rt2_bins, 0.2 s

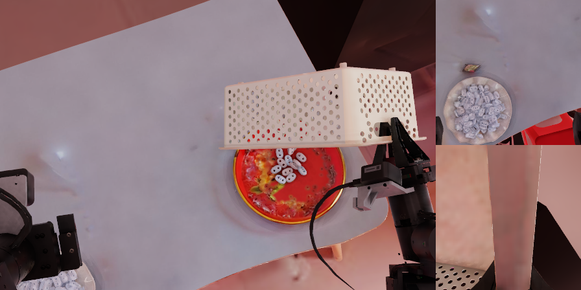R 350 -255 305, 97 4 22, -15 -63 76, 15. L 275 272 321, 45 -3 -89, -2 -100 2, 98. Camera 107 49 1000, 35 -6 -93, -17 -99 0

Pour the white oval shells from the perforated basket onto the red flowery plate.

0 117 129 126 126 116 129 255 128 128 128 128 128 128 0
